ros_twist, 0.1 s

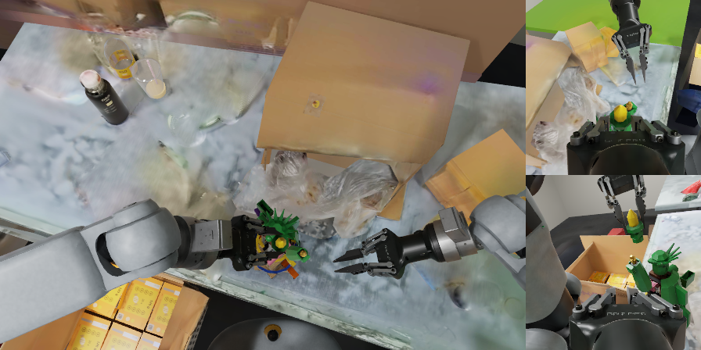R 255 -116 343, -12 87 -48, 98 1 -22, 17. L 294 -1 389, 10 -67 -74, -99 -4 -10, 32. Camera 151 36 1158, 34 -1 -94, -4 -100 0

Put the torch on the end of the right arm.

right_twist: {linear: {x: 0.000, y: 0.000, z: 0.000}, angular: {x: 0.00, y: 0.00, z: 0.00}}
right_gripper: {position: 0.018}
left_twist: {linear: {x: -0.031, y: -0.073, z: 0.034}, angular: {x: 0.18, y: -0.08, z: -0.13}}
left_gripper: {position: 0.000}
